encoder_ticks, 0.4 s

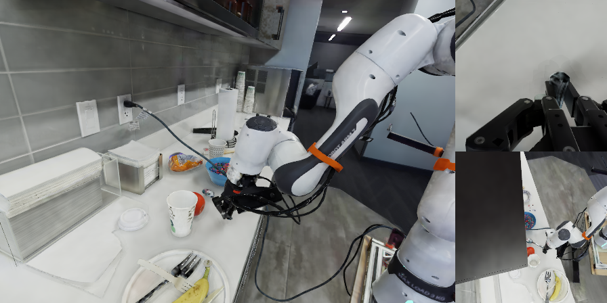R joints -20 7 38 -141 -35 156 70, 498 155 34, 23 -10 -97, 41 91 1, 18. Camera 198 637 500, 51 -76 -40, -80 -60 11
1816,2129,2478,440,1654,3819,2850,18

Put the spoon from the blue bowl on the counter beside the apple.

1827,2179,2467,477,1613,3797,2885,0
